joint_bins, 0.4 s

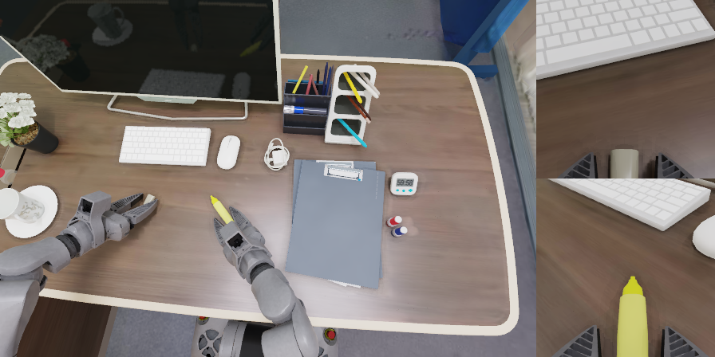R joints -45 -2 -36 -56 12 -34 20, 474 122 20, 57 57 -60, 71 -71 0, 44. L joints 46 29 12 -60 -5 53 -34, 496 366 23, 62 -17 -77, -26 -97 0, 44. Base. Camera 348 -80 787, 31 11 -94, 12 -99 -8

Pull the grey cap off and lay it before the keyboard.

109 107 140 57 134 96 127 98 150 141 106 66 120 158 126 97 128 128 128
